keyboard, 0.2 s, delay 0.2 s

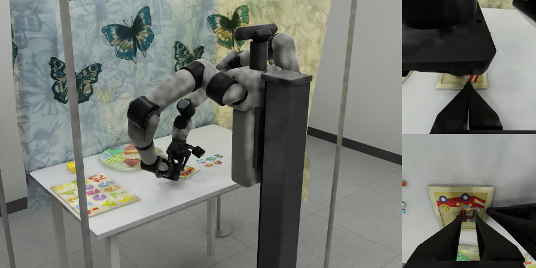R -87 799 1783, 0 100 1, -48 1 -88, 27. L -91 802 1737, 41 53 74, 87 3 -50, 0. Camera 818, 0 34 94, 100 0 0

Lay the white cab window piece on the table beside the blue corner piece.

R> f1 x5
